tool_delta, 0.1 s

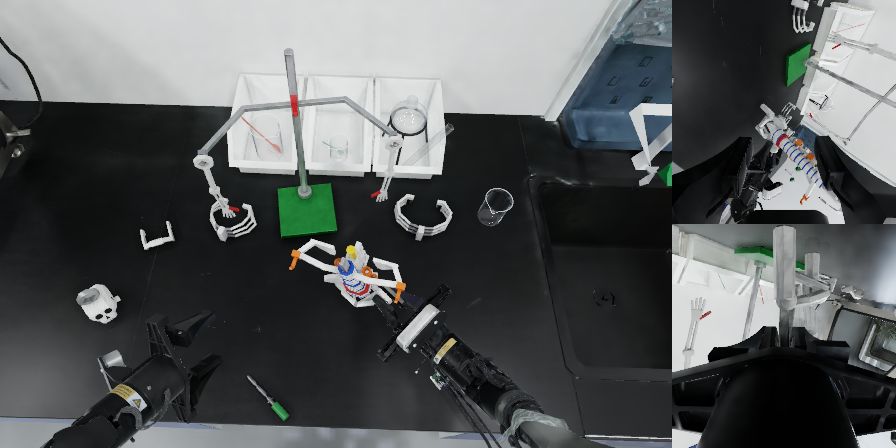R 86 731 246, -66 17 73, -69 24 -68, 8. L -183 634 148, 46 53 71, -11 -76 64, 53. Camera 839, 0 88 47, 100 0 0

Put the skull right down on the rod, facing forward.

R506506499503502512492 L536477512498516512501
